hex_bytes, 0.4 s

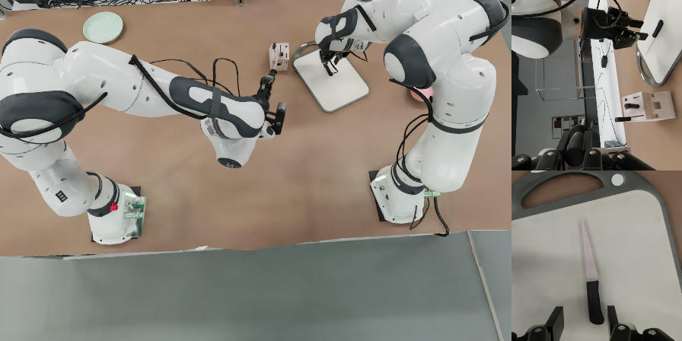R 314 1010 839, -4 99 12, 96 1 27, 45. L 49 801 605, 35 16 92, -5 99 -15, 16. Camera 1078, 0 94 33, 100 0 0

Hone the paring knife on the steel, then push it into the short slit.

7FB8037FF80080080080D800800800800800800FFE
